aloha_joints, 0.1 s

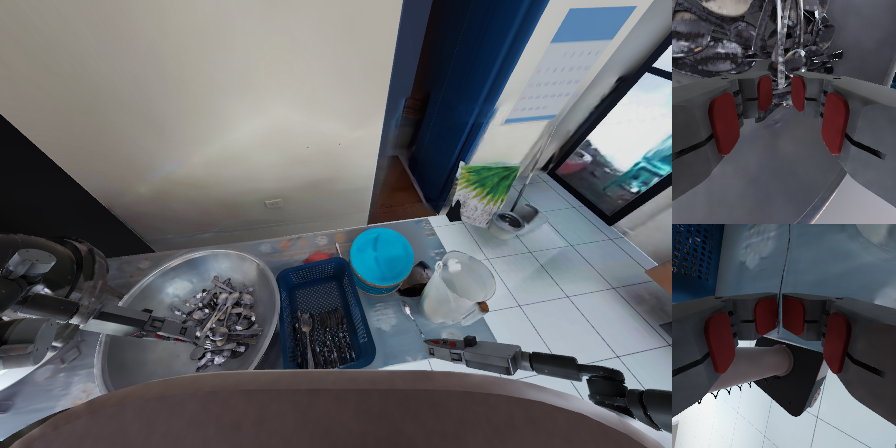R joints -113 37 -146 73 -4 28 -117, 258 -313 33, 28 65 -70, 30 -76 -59, 6. L joints -118 -56 93 -24 -66 85 44, 272 485 101, 0 -60 -80, -4 -80 60, 27. Torso joints 257. Base. Head 0 50. Camera 78 0 922, 63 0 -77, 0 -100 0
[-2.056, -0.975, 1.619, -0.419, -1.159, 1.484, 0.772, 0.26, -1.965, 0.642, -2.544, 1.276, -0.064, 0.497, -2.036, 0.06, 0.257, 0.000, 0.000, 0.000, 0.000, 0.878]

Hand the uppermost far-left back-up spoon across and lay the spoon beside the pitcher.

[-2.056, -0.975, 1.617, -0.419, -1.159, 1.484, 0.772, 0.35, -1.960, 0.651, -2.548, 1.262, -0.064, 0.502, -2.036, 0.06, 0.257, 0.000, 0.000, 0.000, 0.000, 0.878]
